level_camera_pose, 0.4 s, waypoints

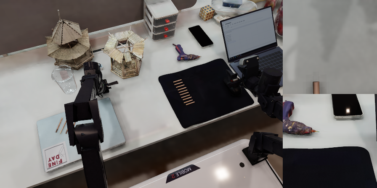R 396 740 578, -32 35 88, 94 0 34, 58. L -181 858 561, 1 87 49, 97 -13 20, 3. Camera 872, 0 85 53, 100 0 0
R599685395468535588594500534058 L455714390501587549597487520003

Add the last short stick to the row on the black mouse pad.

L467704381508587548599489502000
